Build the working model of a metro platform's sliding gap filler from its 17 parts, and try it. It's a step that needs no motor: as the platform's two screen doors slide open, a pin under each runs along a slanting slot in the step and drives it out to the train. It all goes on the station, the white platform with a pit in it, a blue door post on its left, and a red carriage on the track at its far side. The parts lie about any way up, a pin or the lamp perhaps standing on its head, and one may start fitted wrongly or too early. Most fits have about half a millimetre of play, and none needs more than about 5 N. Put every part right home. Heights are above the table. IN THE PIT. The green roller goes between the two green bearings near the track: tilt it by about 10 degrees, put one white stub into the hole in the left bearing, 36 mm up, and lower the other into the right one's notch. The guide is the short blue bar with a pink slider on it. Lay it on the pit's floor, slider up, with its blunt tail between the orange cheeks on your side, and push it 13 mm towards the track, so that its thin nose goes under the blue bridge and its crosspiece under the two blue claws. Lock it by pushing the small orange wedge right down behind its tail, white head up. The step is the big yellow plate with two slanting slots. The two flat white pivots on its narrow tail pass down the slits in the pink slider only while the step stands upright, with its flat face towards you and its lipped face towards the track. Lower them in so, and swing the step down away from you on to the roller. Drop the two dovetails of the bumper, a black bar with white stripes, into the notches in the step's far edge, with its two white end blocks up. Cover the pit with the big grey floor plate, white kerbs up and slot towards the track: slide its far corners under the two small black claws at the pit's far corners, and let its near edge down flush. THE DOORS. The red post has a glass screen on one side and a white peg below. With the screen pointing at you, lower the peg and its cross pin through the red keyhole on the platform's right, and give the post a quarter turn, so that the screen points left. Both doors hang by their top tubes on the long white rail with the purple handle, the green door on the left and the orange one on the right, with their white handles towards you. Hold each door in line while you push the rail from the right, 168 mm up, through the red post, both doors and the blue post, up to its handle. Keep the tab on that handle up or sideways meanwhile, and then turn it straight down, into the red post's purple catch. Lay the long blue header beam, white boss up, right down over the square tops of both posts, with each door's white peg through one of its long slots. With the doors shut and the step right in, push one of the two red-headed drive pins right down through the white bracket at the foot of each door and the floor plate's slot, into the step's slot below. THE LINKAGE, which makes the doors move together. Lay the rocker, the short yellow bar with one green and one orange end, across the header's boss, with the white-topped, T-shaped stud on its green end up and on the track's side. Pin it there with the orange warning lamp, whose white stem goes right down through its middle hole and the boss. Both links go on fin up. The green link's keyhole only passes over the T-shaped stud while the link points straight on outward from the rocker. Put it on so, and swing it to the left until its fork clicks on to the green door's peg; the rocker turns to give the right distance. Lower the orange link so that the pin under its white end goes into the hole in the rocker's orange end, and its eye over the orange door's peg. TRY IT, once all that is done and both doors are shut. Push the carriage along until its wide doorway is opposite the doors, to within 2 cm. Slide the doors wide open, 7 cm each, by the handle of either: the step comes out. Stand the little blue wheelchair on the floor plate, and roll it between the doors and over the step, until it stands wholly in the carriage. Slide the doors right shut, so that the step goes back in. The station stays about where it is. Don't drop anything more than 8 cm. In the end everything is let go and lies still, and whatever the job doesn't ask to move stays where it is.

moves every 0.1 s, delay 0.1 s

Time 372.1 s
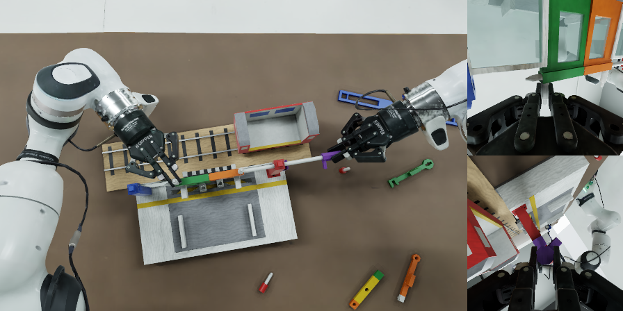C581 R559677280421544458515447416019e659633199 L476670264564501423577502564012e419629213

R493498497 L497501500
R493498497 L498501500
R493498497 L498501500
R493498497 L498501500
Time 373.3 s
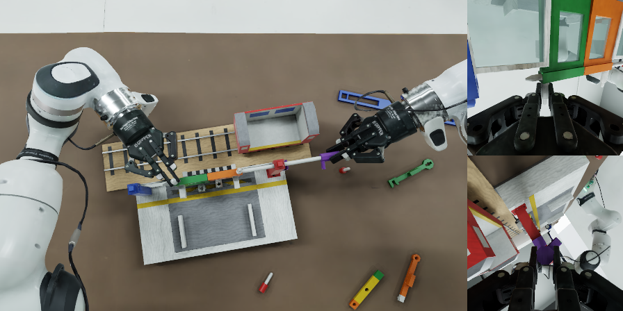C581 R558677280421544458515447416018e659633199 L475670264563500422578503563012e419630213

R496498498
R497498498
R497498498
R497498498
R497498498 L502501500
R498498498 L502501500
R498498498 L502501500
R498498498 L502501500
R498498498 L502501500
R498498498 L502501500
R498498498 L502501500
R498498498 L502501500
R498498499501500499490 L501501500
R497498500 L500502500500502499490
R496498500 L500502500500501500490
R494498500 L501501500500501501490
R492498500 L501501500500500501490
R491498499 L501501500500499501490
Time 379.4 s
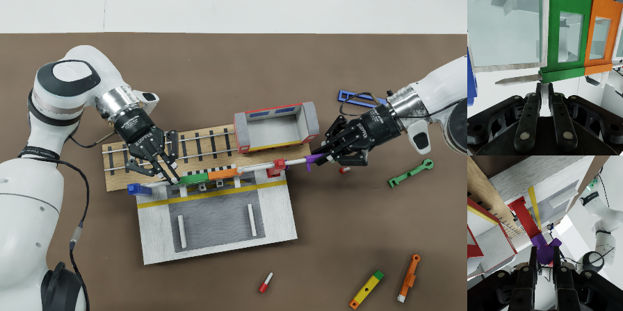C581 R549677278421546459514448416018e656631200 L475670265562501422578503562012e419631214

R495498500 L502501498
R497498500 L502501498
L502501499
R501499501 L502500499
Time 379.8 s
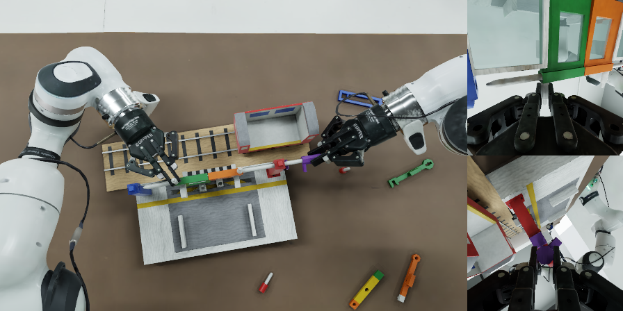C581 R547677278421546459514448416018e656631200 L475670264562500422578502562012e419631214

R502499501 L502500499
R502499501
R502499501
R502499501
R502499501
R502499501
R502499501
R501499501501500500490 L499500500
L498500499
L498499499
L498499499
L498499499
L498499499
L498499499
L498499499
L498499499
L498499499
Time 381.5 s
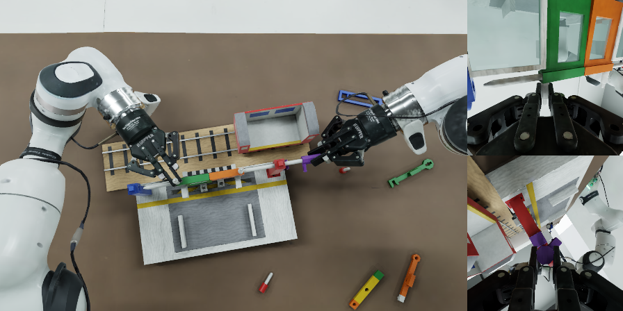C581 R547677278421546459514448416018e656631200 L476670264562500422578502562012e419631214

L498499499
L498499500
L498499500
L498499500
L498499500
L498499500
L498499500
R499499500 L499500500500502501490
R498499500 L500500501500503501490
R496499500 L500500501500503501490
R494499500 L500499501499502502490
R493499499
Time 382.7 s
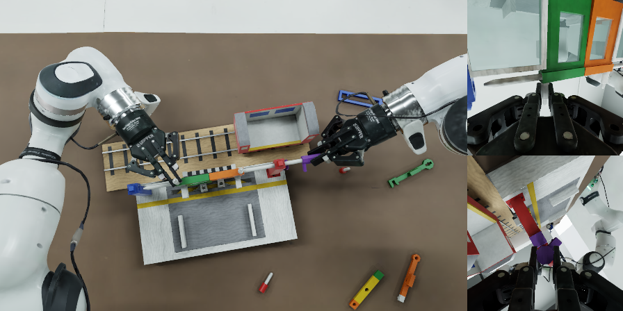C581 R547677278421546459514449415018e656631200 L476670264562501422578502562012e419631214

R491499499 L499498501499500502490
R490499499 L499498501499499501490
R488499499 L499498500499499500490
R487499498 L499499500500499499490
R485499498 L499499500500500498490
R484499498 L499500500
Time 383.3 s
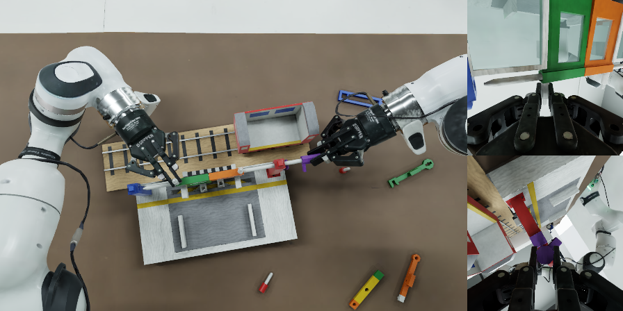C581 R547677278421546459514449415018e656631200 L476670264562501422578503562012e419631214

R483499498 L499500500500502498490
R483499498 L500500500500501498490
R482499498 L500499501500500499490
R482499498
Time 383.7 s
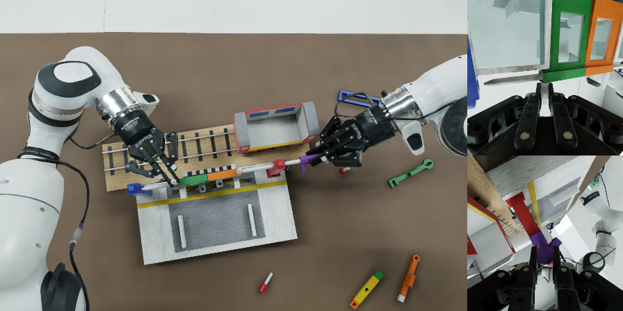C581 R546677278421546459514449415018e656631200 L475670264562501421579503562012e419631214

R483499498 L502499501
R484499498 L502500501
R484499498 L503500501
R484499498 L503500501
R485499498 L503500502
R485499498 L504500502
R485499498 L504500502
R485499498 L504500502
R486499499 L504500502
R486499499 L503500502
R486499499 L503500502
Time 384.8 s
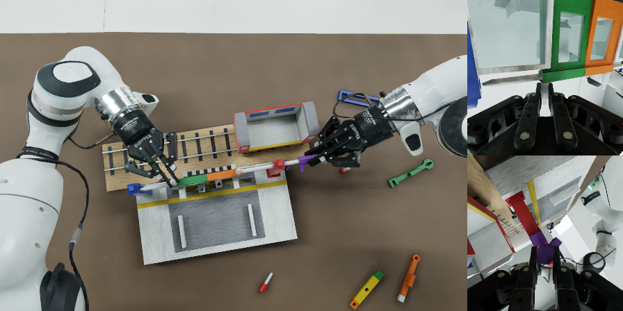C581 R546677278421546459514450415018e656631200 L475670264562501421579503562012e419631214

R486499499
R487499498
R487499499
R487499498
R488499498
R488499498
R488499498
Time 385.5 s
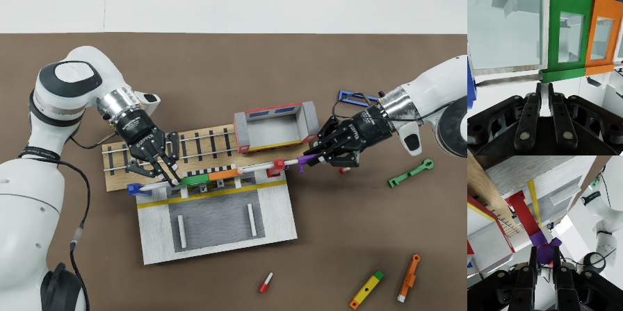C581 R545677278421546459514450415018e655631201 L476670264562501421579503562012e419631214

R488499498
R489499498
R491499498
R492499498
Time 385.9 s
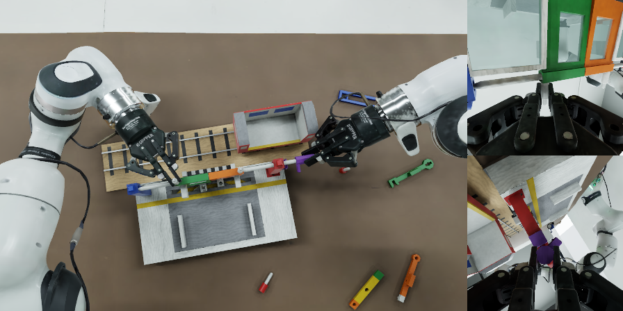C581 R544677278421547460514450414018e655631201 L475670264562501422578502562012e419631214

R494499498
R495499498
R497499498
R497499498
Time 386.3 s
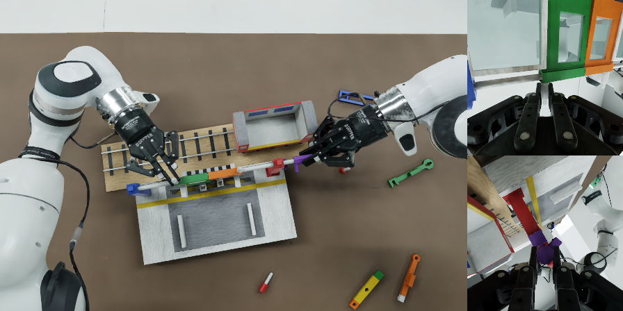C581 R543677278421547460514450415018e654631201 L475670264562501422578502562012e419632214

R497499498
R497499498
R497499498
R497499498
R497499498
R497499498
R497499498
R497499498
R499499500500500500490 L500500499500502501490
R500500501 L500501500500503501490
L500500501500503502490
L500499501499501503490
L500499501499499503490
R499499501 L500498500499497503490
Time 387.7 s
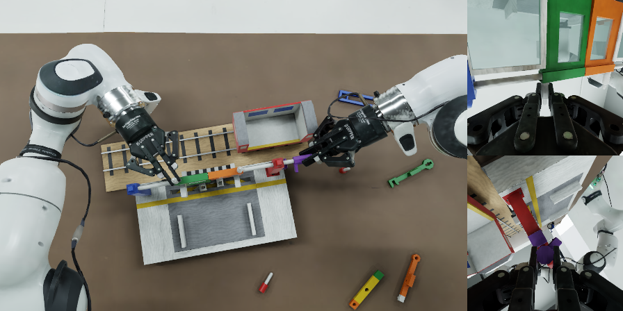C581 R543677278421547460514450415018e654631201 L475670265561501421579502561012e419633215

L500498500499497501490
L500498499499496500490
R499500500 L500499498499497499490
R498500500 L500499497499497498490
L499500498499499498490
R498500500 L499501498499500498490
R498500500 L499501499499501499490
R497500500 L499501500499501500490
R497500500 L499500500499501501490
R497500500 L499500501499500502490
R497500500 L499499500499498503490
R496500500 L499498500499497502490
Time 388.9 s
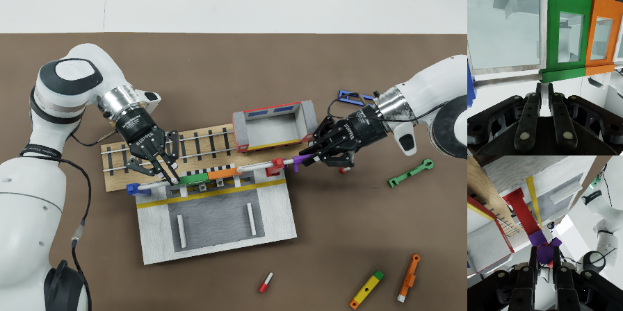C581 R542677278421547460514450415018e654631201 L475670265561501420580502561012e419633215

R496500500 L499498499499496501490
R496500500 L500498498499496500490
R496500500 L500498498499497499490
R496500500 L500499497499497498490
R496500500 L500500497499498498490
R496500500 L500500498500500498490
R496500500 L500500498499499499490
R495500500 L500499499499498500490
R495500500
R495500500
R496500500
R496500500
R496500500
R496500500
R496500500
R497500500
R497500500 L501499499
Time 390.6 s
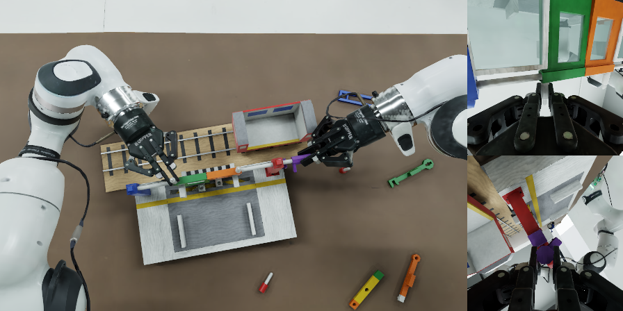C581 R542677278421547460514450415018e654631202 L474671265561500421579503561012e418632214

R497500500 L502499499
R497500499 L502499499
R497500499 L502499499
R497500499 L502499499
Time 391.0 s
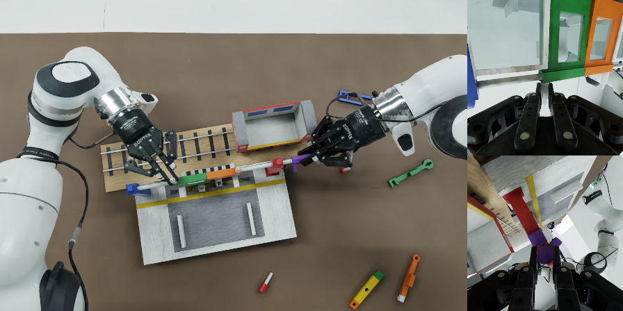C581 R542677278421547460514450415018e654631202 L474671265563500422578503562012e418631214

R497500499 L501499499
R497500499
R497500499
R497500499
R497500500501500500490 L501499499501502500490
R497499500 L500499499501503501490
R495499500 L501499499501503501490
R493499500 L501499499501502502490
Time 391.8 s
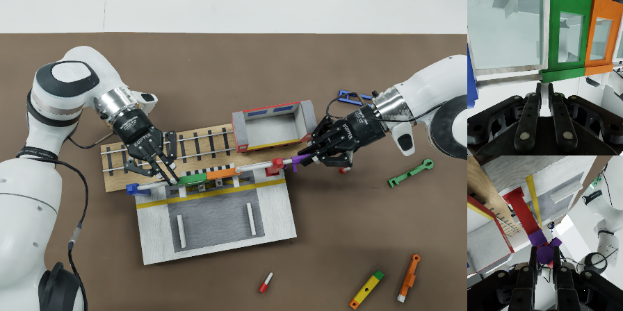C581 R542677278421547460514450415018e654631202 L474671265562501422578503562012e418631214

R491499499 L501499499500501502490
R489499499 L501499499500500502490
R487499499 L501499499500499501490
R485499498 L501499499500499500490
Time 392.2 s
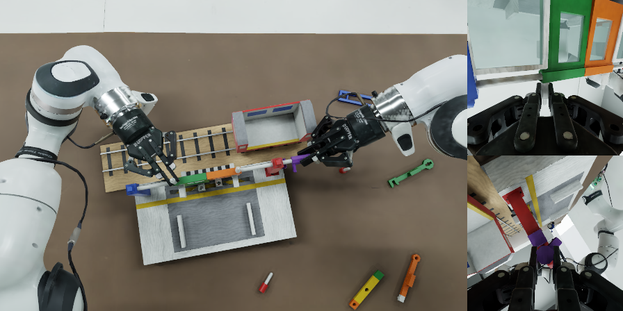C581 R542677278421547460514450414018e654631202 L474671264562502422578503562012e418631214

R483499498 L501499499500499499490
R482499498 L502499500500500498490
R482499497 L502499500
R482499497 L502499500500501500490
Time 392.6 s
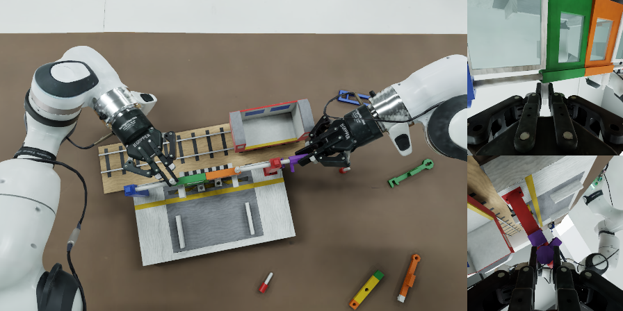C581 R540677278421547460514451414018e653631202 L474671264562502422578503562012e418630214

R487500497
R492500497
R495500497
R496500497
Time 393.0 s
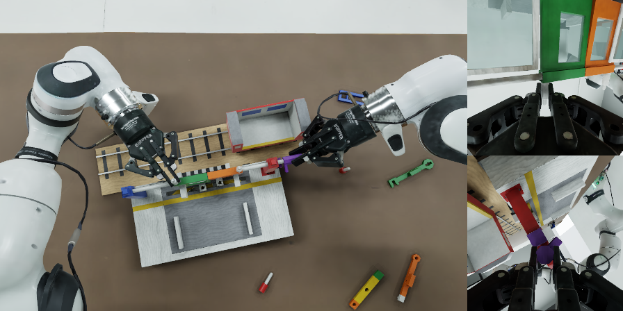C581 R537677278421547460515451414018e652631203 L475671264562502422578503562012e418630214

R496500497
R496499497
R496499497
R496499497
R496499497
R496499497
R497499497
R497499497
R498499497
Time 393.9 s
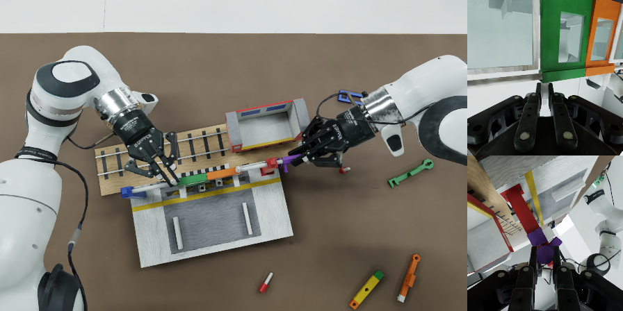C581 R536677278421547460515452414018e652631203 L475671264562502421578503562012e418630214

R498499497
R498499497
R498499497
R498499497
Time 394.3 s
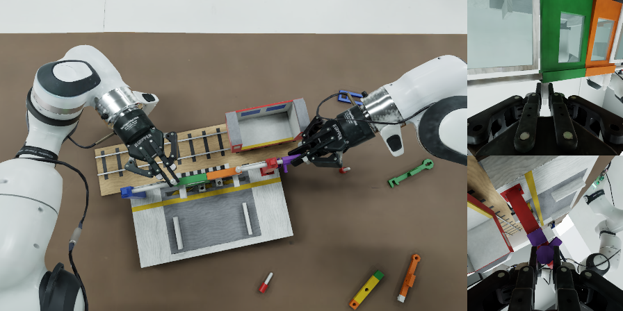C581 R536677278421547460515452414018e652631203 L475671264561502421579503561012e418631214

R498499497
R498499497
R498499497
R498499499
R498499500501500500490 L500499500500500501490
R497499500
R495499500 L501499500500499502490
R494499499 L501499500500498502490
R493499499 L501499499500497502490
R492499499 L501499499500496501490
R491499498 L502499499500496500490
R490500498 L502499499501497499490
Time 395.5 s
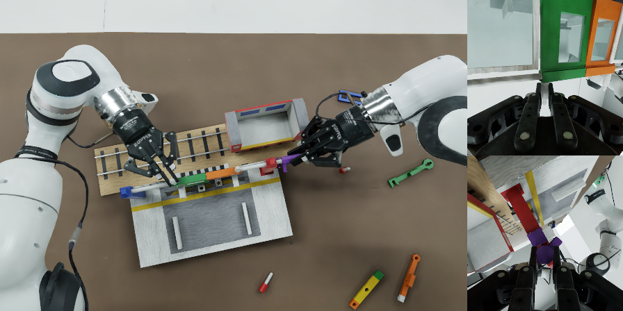C581 R536677278421547460515452414018e652631203 L474671264561502421579504561012e418631214

R490500497 L503500499501497498490
R489500497 L503499499501498499490
R488500496 L504499499501498500490
R488500496 L504499499
R489500496 L504499499
R489500496 L505499499
R489500496 L505499499
R490500496 L505499499
R490500496 L505499499
R490500496 L505499499
R490500496 L505499499
R490500496 L505499499
R490500496 L505499499
R490500496 L505499499
R490500496 L505499499
R490500496 L505499499
R494499498 L503499499501500500490
R499499501 L500499500501502501490
R498499501 L501499500501501502490
R498499500 L501499500500501503490
R497499500 L501499500500499503490
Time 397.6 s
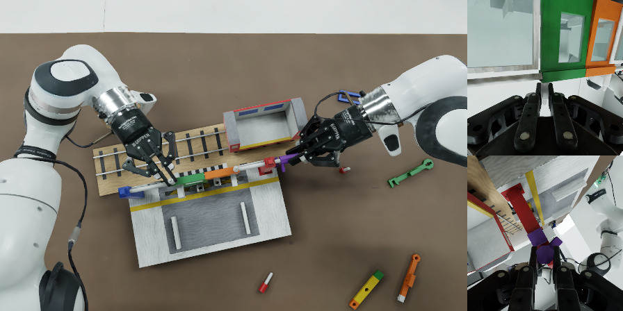C581 R535677278421547461514452413018e651631203 L473671264561502421579504561012e418631214

R496499500 L501499499500497503490
R495499500 L501499499501496501490
R495499500 L501499499501495500490
R494499499 L501500499502496499490
R493499499 L501500499502497497490
R493499499 L501500499502499497490
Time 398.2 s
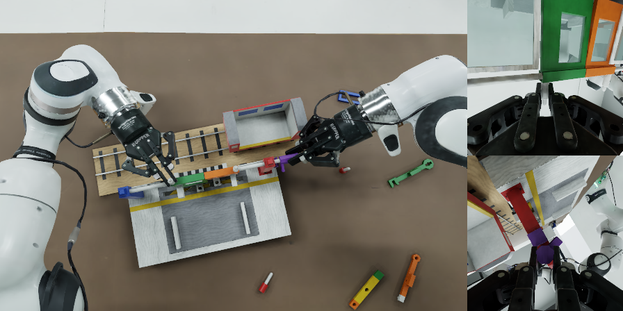C581 R535677278421547461514452413018e651631203 L473671264562502421579505562012e418631214

R493499499 L501500500502501497490
R492499499 L501500500502502499490
R492499498 L502499500501502500490
R491499498 L502499500501501501490
R491499498 L503499500501500503490
R490499498 L503499499501499503490
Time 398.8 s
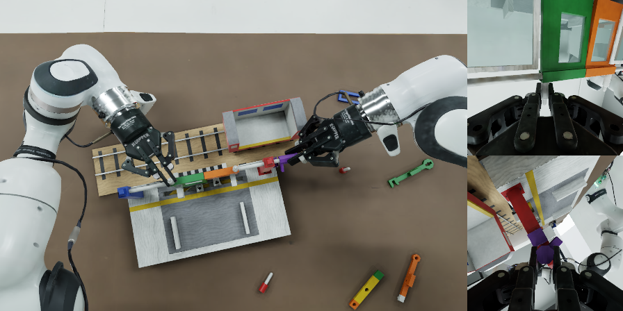C581 R535677278421547461514452413018e651631204 L473671264561502421579505561012e418631214

R489499498 L503499499501497503490
R489499498 L503499499501496501490
R488499497 L503499498501495500490
R488499497 L503500498502496498490
R488499497 L503500499502497497490
R488499497 L504500499502498498490
R488499496 L505499499502499500490
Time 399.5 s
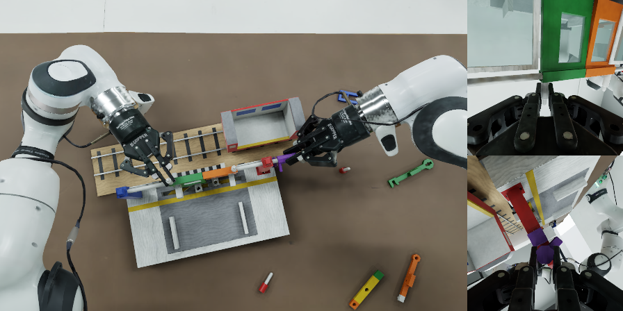C581 R534677278421547461514453413018e651631204 L472671264562502421579505562012e418631214

R490499496 L505499499
R491499497 L505499499
R492499497 L505499499
R492499497 L505499499
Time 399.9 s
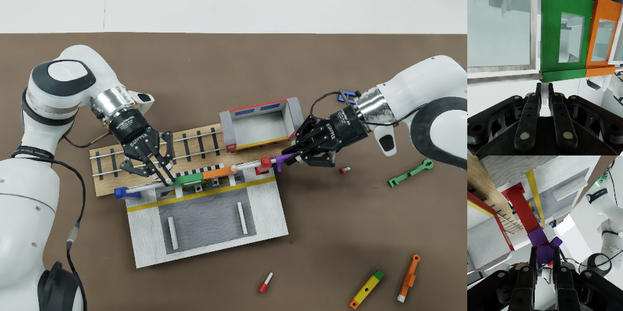C581 R533677278421547461515453413018e650631204 L472670264562502421579505562012e418631214

R492499497 L505499499
R492499497 L504499499
R492499497 L503499499
R492499497 L502500499
R492499497 L502500499
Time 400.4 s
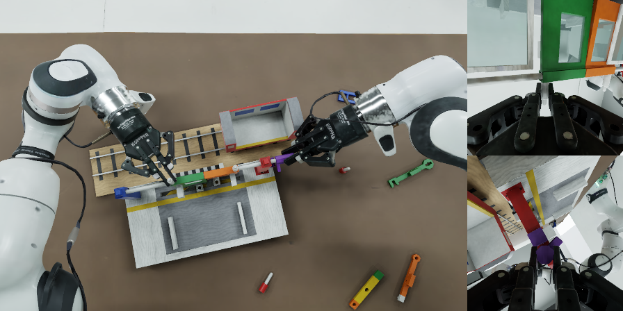C581 R533677278421547461515453413018e650631204 L473670264562503421578505562012e418630214

R492499497 L502500499
R492499497 L502500499
R492499497 L502500499
R492499497 L502500499
R492499497 L502500499
R492499497 L502500499
R492499497 L502500499
R496499499500500500490 L501499499
R500499501 L500499499500500500490
R500499501501500500530
R500499501501500500530
R500499501501500500530
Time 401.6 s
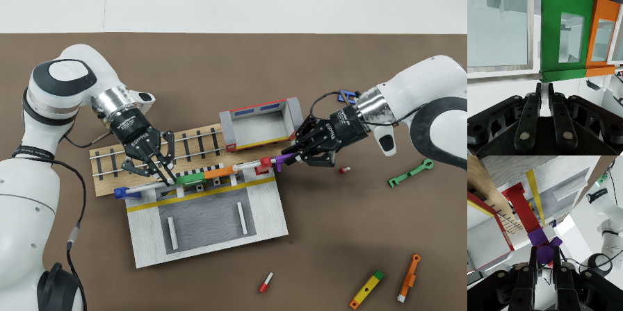C581 R531674278420546462515453413029e650631204 L473671264562503422578505562012e418630214

R505508500500499499520 L499498499
R513521502499500497507 L496498499
R516524502499500497500 L496498498
R514520501 L496498498
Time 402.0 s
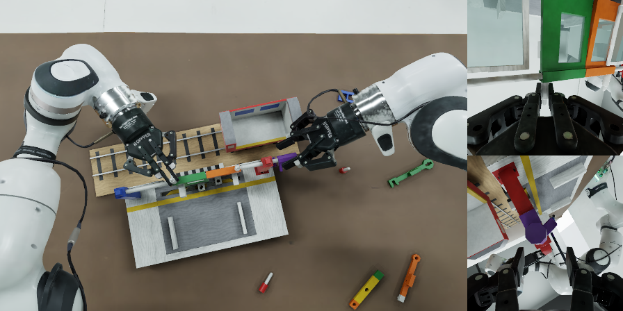C581 R530673279420546462515453413048e650631204 L474671265562503422578504562012e418630214

R509511499 L496498498
R506504498 L496498498
R503499497 L496498498
R503499498 L496498498
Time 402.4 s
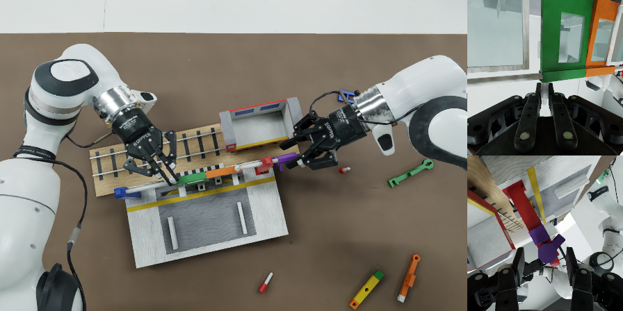C581 R532676279420546461514453413048e650631204 L474671265562504422578504562012e418630214

R502499498 L496498498
L496498498
L496498498
L496498498
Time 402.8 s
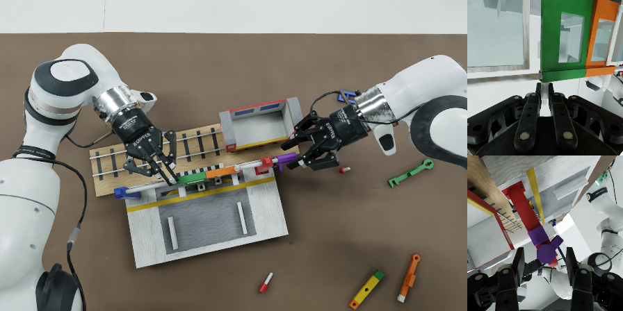C581 R533676279420546461515453413048e650631204 L474671265562504422578504562012e418630214

L497498498
L497498498
L498498498
L498498499
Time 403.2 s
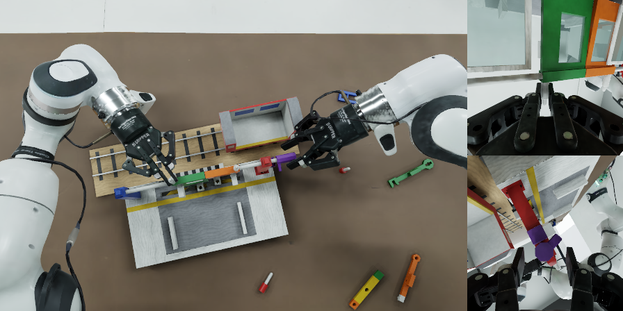C581 R533676279421547461515454413048e650631204 L474671264562503422578505562012e418630214

R500502499 L499498499
R500502499 L499498499
L499498499
L499498499
L499498500
hold
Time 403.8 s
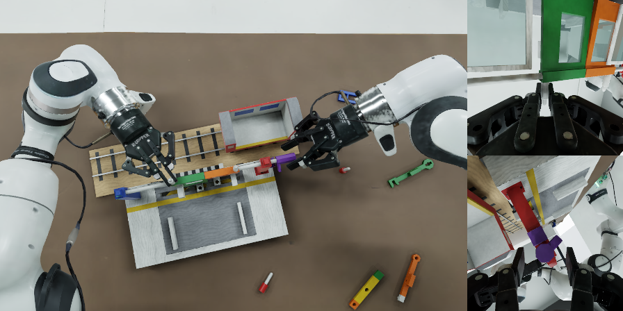C581 R533676278421547461515454413048e650631204 L473671264562503422578505562012e418630214

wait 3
R507494505
R514488508
R524473513
R532460517
R526448515500499500500
R517441511
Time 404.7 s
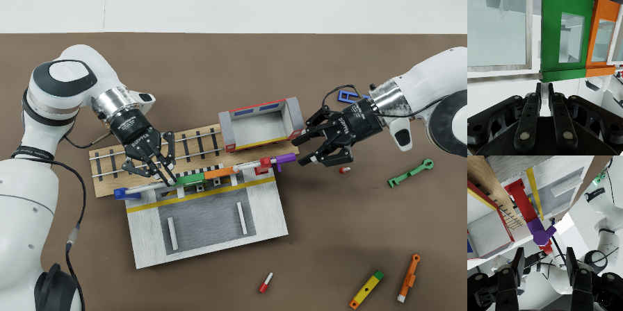C581 R541668281421547462516455412048e651629202 L473671264562503422578505562012e418630214

R506448506499499501500
R501458504499498502500
R499486503499498504500
R498509504498498505500
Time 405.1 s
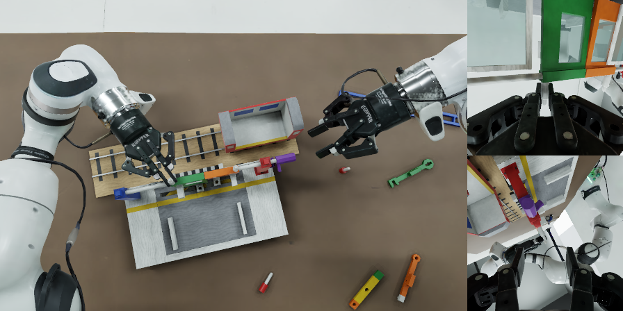C581 R544657282422549462516457411048e651627201 L473671264562503422578505562012e418630214

R497532504497498506500
R496547504498497506500
R493545503498497507500
R490537504498498508500
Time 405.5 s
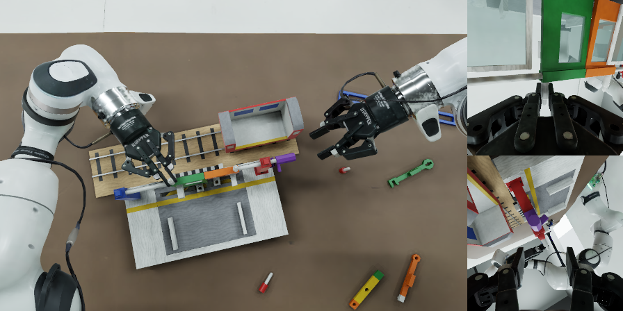C581 R546667282423550460517456412048e651628202 L473671264562503421578505562012e418630214

R488521505499499507486
R489510506499500506486
R490503506500500505487
R492501506500500504500
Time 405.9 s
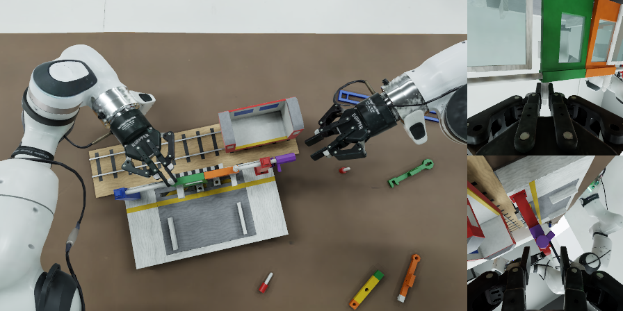C581 R545672282422547459519455413034e652631203 L473671264562503421578505562012e418630214

R492501506500500504500
R492501506500500504500
R492501506500500504500
R494501505500500504500
R497500505500500503500
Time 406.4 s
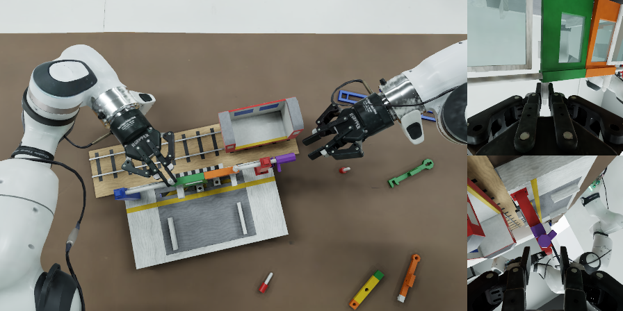C581 R544673283421546459520456412034e651632204 L473671264562503421578505562012e418630214

R500499504
R501499503
R501498501
R501498499
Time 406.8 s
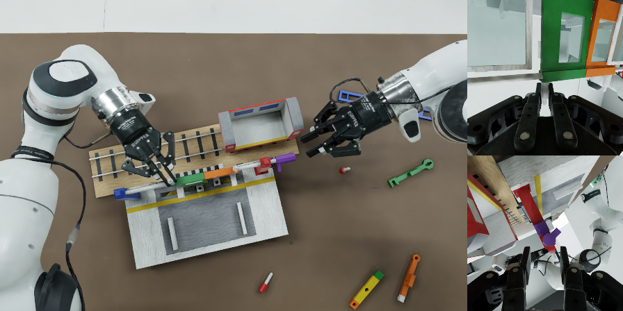C581 R543673284420544459521456412034e651634205 L473671264562503421578505562012e418630214

R501498498
R501499497
R501499497
R501499497
R501499497
R501499498
R501499498
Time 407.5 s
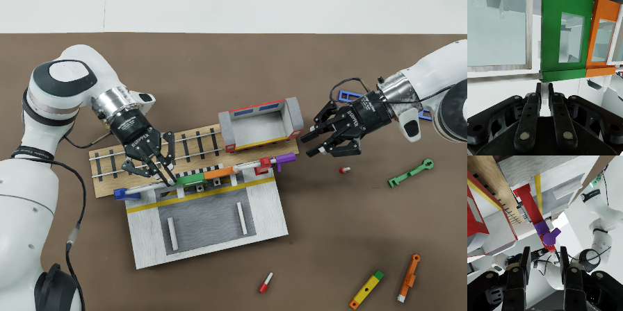C581 R543673284420544459521456413034e651634205 L473671264562503421578505562012e418630214

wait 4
R492506494501500499500
R483512489503500500500
R476516486
R473518485
R478516488
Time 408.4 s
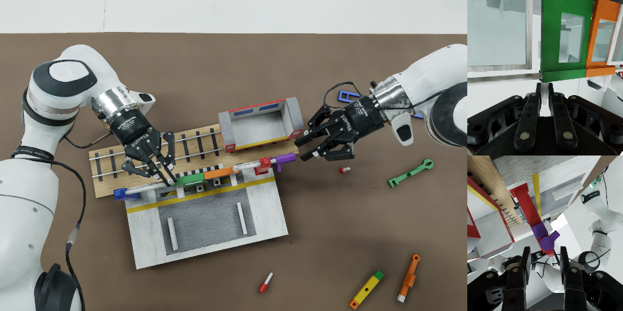C581 R539675281420544458522457412034e651634205 L473670264562503421578505562012e418630214

R483513491
R490509496
R494507499
R497505501
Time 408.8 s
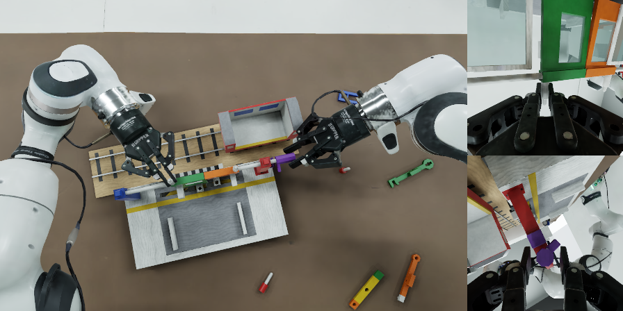C581 R534677278420544458523457412034e651634205 L473670264562503421578505562012e418630214

R498505502
R498505502
R498505501
R499505501
